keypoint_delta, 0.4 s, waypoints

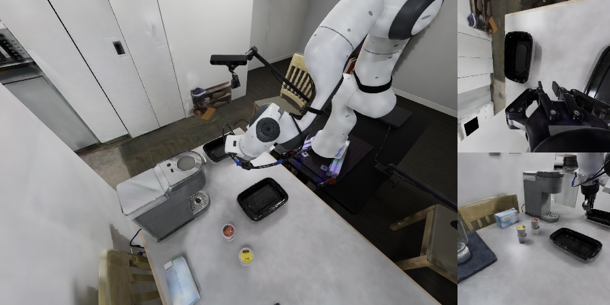R 34 608 482, -21 89 40, 60 44 -67, 33. Camera 746, 0 75 66, 100 0 0

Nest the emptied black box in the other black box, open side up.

R501552583490482515471489518
